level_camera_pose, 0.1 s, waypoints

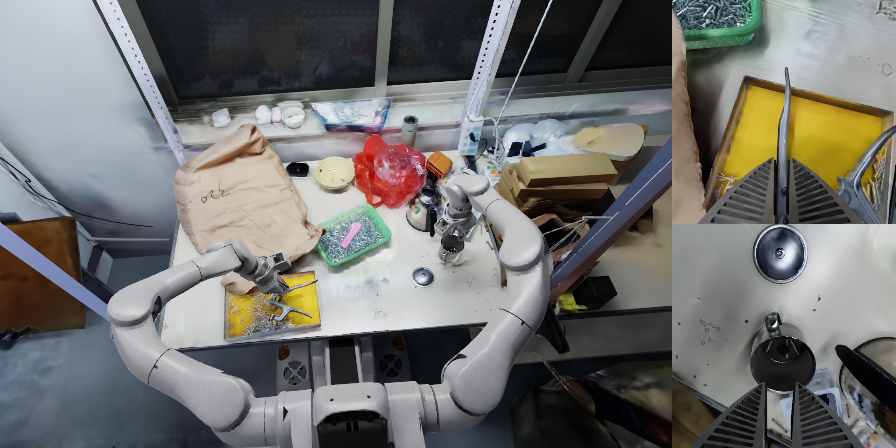R 388 1230 780, 18 97 15, -64 0 77, 25. L -211 1302 612, 31 94 12, 38 -1 -92, 11. Camera 1378, -2 83 56, 100 3 0
R597808445518597515436500577025 L447825403531594512538499408011

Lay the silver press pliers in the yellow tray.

R597808445519597515437500578024 L445825404531594513538500408000
